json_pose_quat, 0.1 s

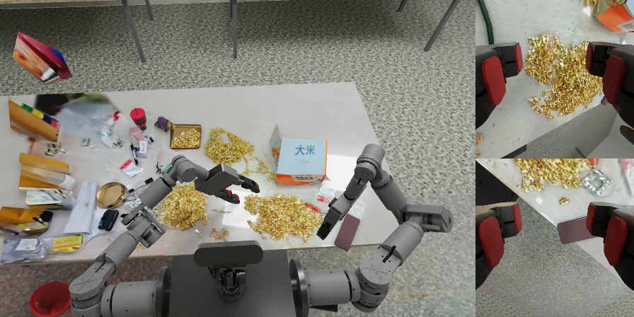R 300 -444 149, -1 -2 -100, 65 -76 1, 106. L 515 -88 70, 6 -61 -79, 8 -78 62, 106. Camera -147 -10 1380, 56 -3 -83, -6 -100 0
{"right": {"position": [0.300, -0.444, 0.149], "rotation": [0.008, 0.938, 0.347, -0.008], "gripper": 0.106}, "left": {"position": [0.515, -0.088, 0.070], "rotation": [0.325, 0.944, 0.046, 0.014], "gripper": 0.106}}

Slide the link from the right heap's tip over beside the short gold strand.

{"right": {"rotation": [0.007, 0.938, 0.347, -0.008]}, "left": {"position": [0.509, -0.099, 0.069], "rotation": [0.329, 0.943, 0.044, 0.021]}}
